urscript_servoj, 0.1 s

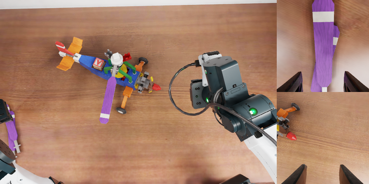R joints 22 66 65 -51 8 11, 292 -154 245, 60 10 -79, 15 -99 -1, 39. L joints 42 109 74 -55 0 18, 255 475 59, 0 0 -100, 40 -91 0, 50. Camera 24 20 904, 36 0 -93, -3 -100 -1
servoj([0.3902, 1.1591, 1.1307, -0.8987, 0.1437, 0.1932]) # right
rq_move(149) # right
servoj([0.7298, 1.8953, 1.2903, -0.9536, 0.0057, 0.3173]) # left
rq_move(120) # left

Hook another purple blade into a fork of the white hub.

rq_move(148) # right
servoj([0.7332, 1.9237, 1.2328, -0.8780, 0.0130, 0.3196]) # left
rq_move(121) # left
